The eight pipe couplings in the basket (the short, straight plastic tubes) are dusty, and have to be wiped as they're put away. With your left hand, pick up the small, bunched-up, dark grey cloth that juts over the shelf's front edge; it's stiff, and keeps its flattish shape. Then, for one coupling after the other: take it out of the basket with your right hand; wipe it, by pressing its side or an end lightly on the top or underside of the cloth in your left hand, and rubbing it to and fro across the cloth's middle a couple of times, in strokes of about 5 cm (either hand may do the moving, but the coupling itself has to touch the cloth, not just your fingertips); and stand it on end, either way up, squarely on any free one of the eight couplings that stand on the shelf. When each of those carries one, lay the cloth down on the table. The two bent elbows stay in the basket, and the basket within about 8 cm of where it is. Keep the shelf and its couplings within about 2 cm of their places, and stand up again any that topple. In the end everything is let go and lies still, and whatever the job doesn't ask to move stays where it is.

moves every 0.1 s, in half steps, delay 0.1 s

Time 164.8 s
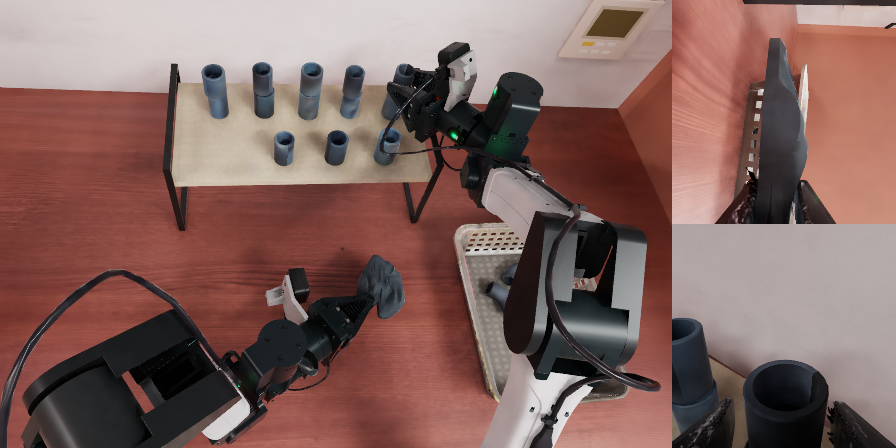C561 R539636391434512574574499567042 L532670313575516564512401511014

R523416482513508494500
R547418463508514487500
R561414442509520476500
R573414436512522466500
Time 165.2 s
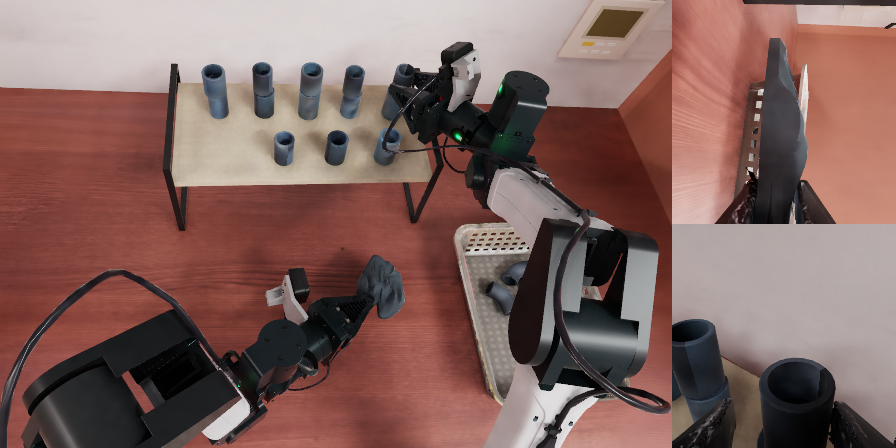C561 R541634388435516574576501565042 L532670313575516564512401511014

R563428448515520468500
R558448447513518462500
R561470442507520458500
R555474450506516462500
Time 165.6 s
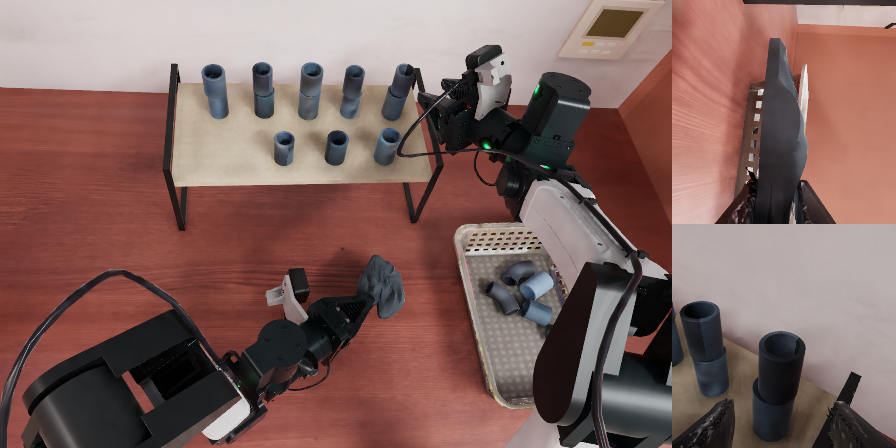C561 R549629378445527579581491559042 L532670313575516564512401511014

R561466450509516459500
R563472441504514456500
R556472448506512460500
R559468449505510458500
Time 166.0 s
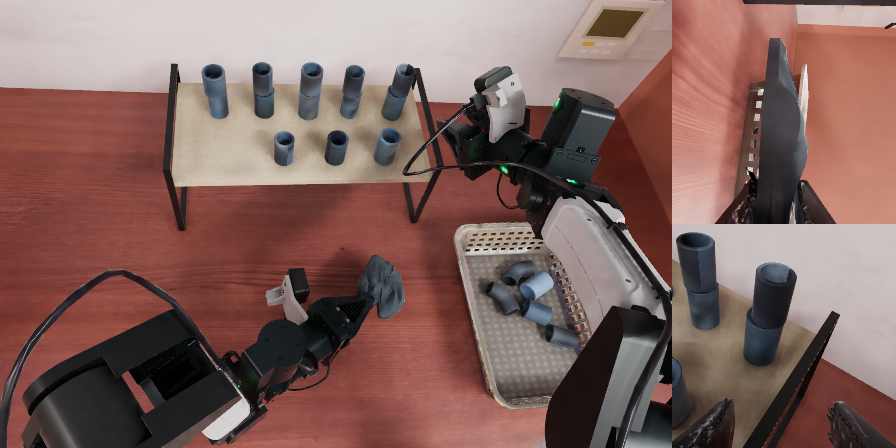C561 R557631369456539581582480554042 L532670313575516564512401511014

R563476441500510456500
R556478448501508460500
R558476447501506458500
R560484440496504457500
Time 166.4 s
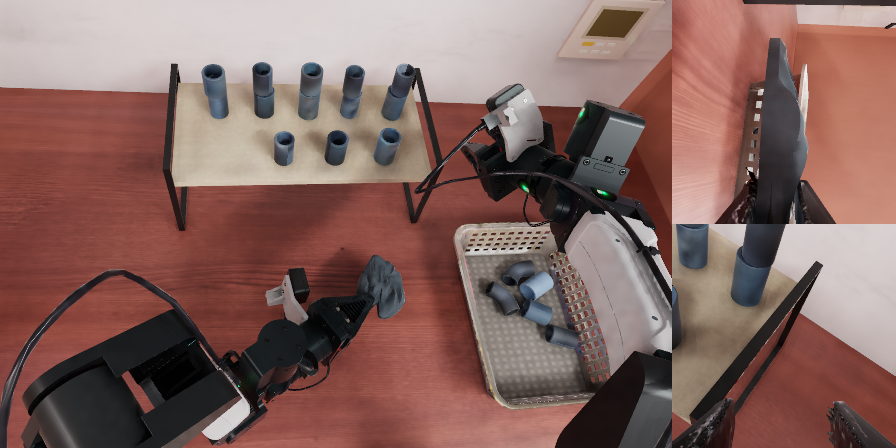C561 R565633360468552579579469553042 L532670313575516564512401511014

R556482448497502461500
R558484447497500459500
R558494441492496458500
R554490448494496462500
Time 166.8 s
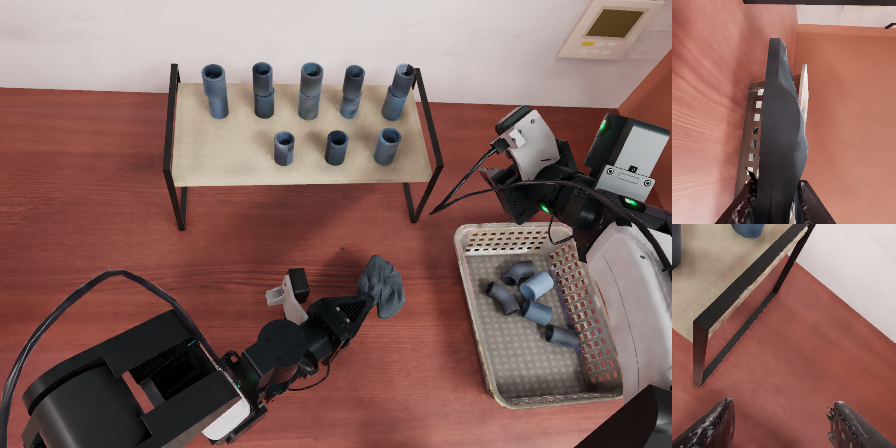C561 R572636352476562574574463555042 L532670313575516564512401511014

R556490448494494462500
R557496443489492461500
R553490451492492465500
R555488450492490463500
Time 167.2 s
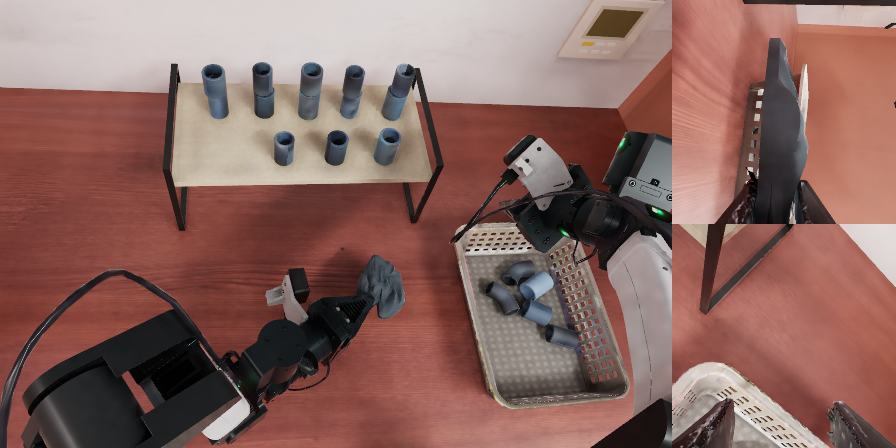C561 R581642342485575565567459562042 L532670313575516564512401511014

R555490444488486464500
R553486451489488468500
R556482454489484466500
R559484451487480466500
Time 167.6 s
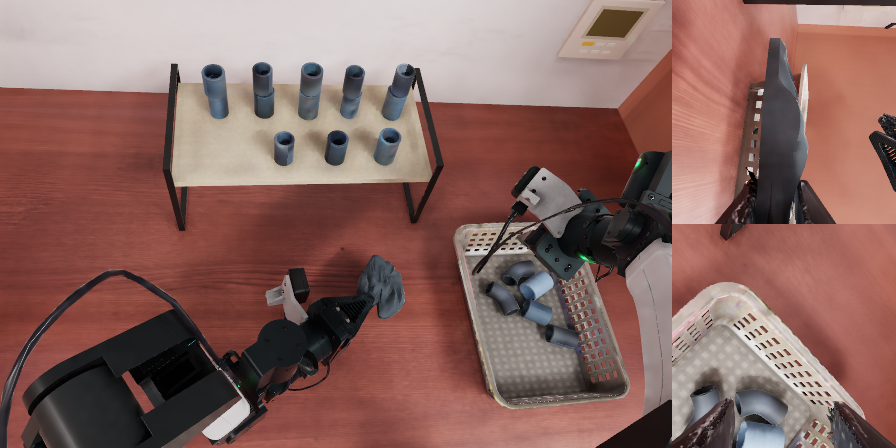C561 R587647332490584553559462571042 L532670313575516564512401511014

R556482460490482470500
R558490460486480471500
R560498453480476473500
R556500460484478476500
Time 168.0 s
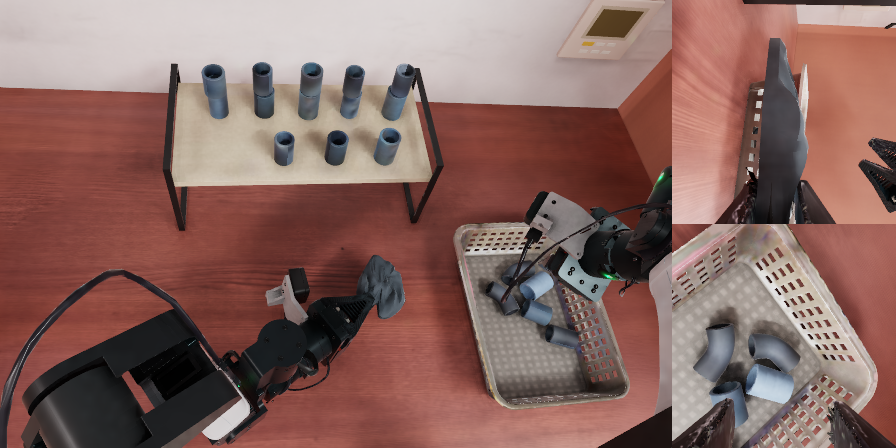C561 R594648324495590544550464579042 L532670313575516564512401511014

R559504457482476478500
R559504451479472480500
R554502459482474483500
R554502461482474483500
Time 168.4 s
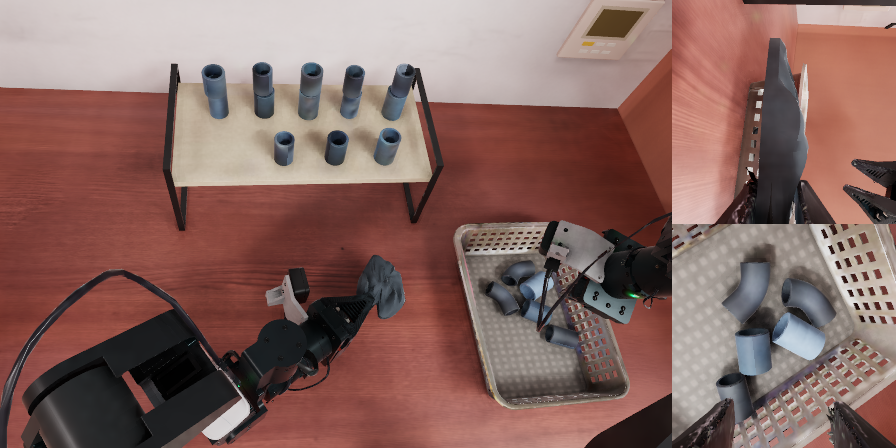C561 R602654315497596529539474589042 L532670313575516564512401511014

R551500462482474483500
R551500462482476485500
R542496469487480485500
R532500483492486488500
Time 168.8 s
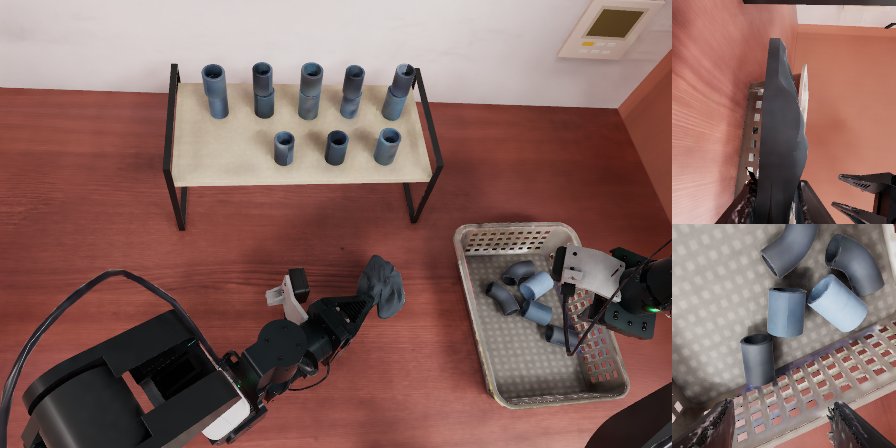C561 R607657309497598520530482594042 L532670313575516564512401511014

R523502492494490489500
R518506496495494491500
R514508497496496493500
R509510497496498495500
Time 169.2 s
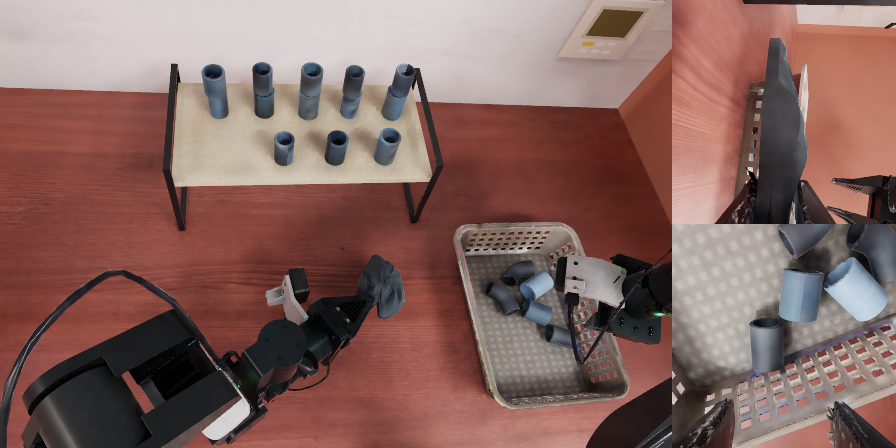C561 R610659308500599516525485596042 L532670313575516564512401511014

R506514494496498495500
R502516493494498496500
R502514493495496497500
R503508495
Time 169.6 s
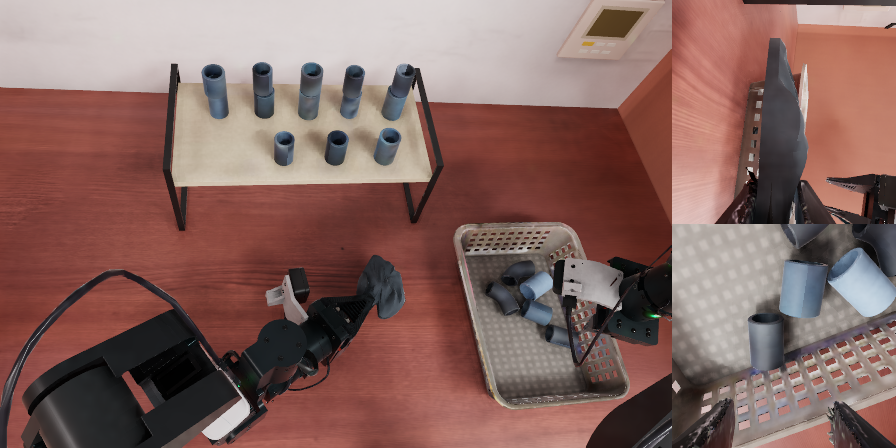C561 R611661308502599514525486596042 L532670313575516564512401511014

R501502496
hold
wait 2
R501498496
hold
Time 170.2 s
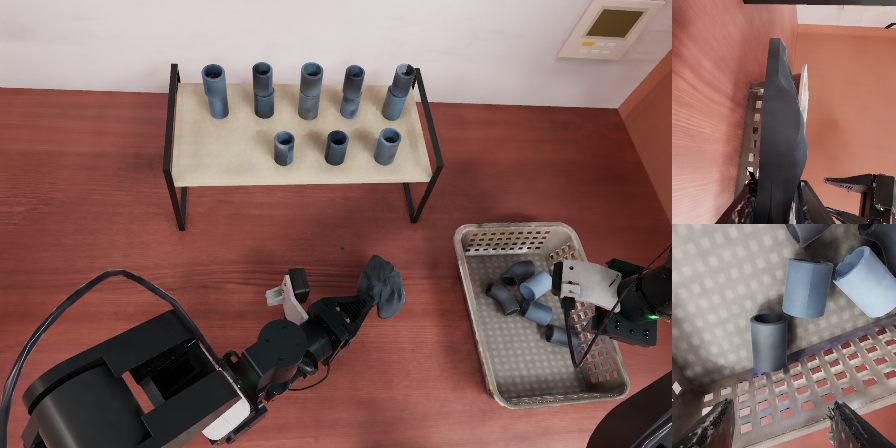C561 R611662307502599513525487596042 L532670313575516564512401511014

hold
hold
hold
R500520500493502498500
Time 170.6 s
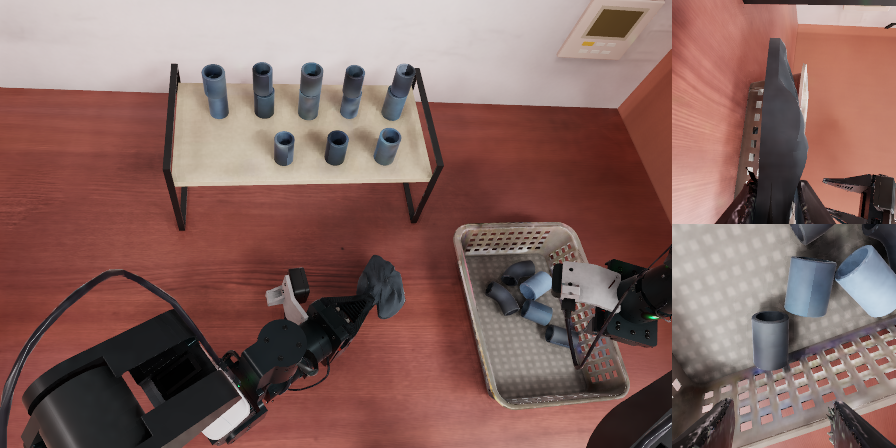C561 R611662307502599513524487596042 L532670313575516564512401511014

R502542499486502496500
R504568501479502494500
R502582499475502494500
R501568497479504494500
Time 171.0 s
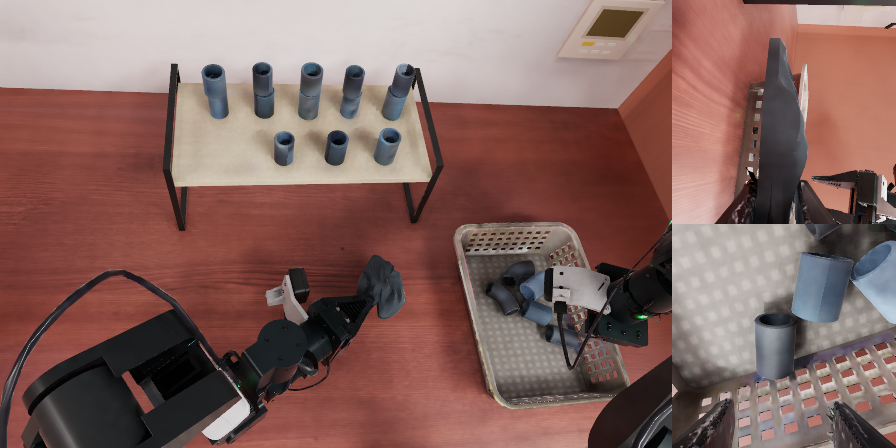C561 R612671307504600505522494597042 L532670313575516564512401511014

R503558497485504494500
R506548498490506495500
R504546499492504496500
R499536498493504498500
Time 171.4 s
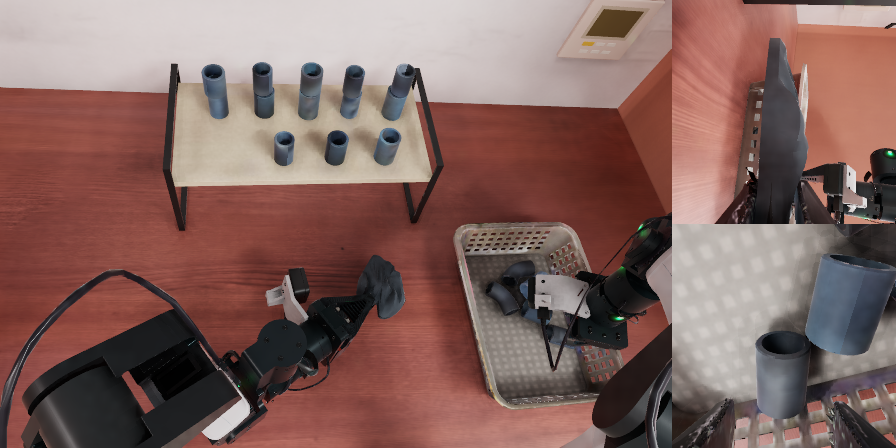C561 R612679307507600499522499598042 L532670313575516564512401511014

R498530501495504497500
R499528503
R498528501
R497526499
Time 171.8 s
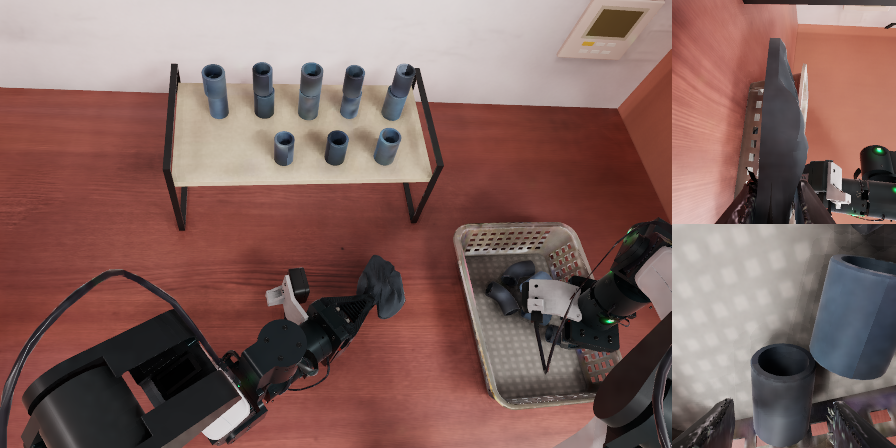C561 R613683307508600498522500597042 L532670313575516564512401511014

R496524501
R498524501499502498500
R498524501
R496516499
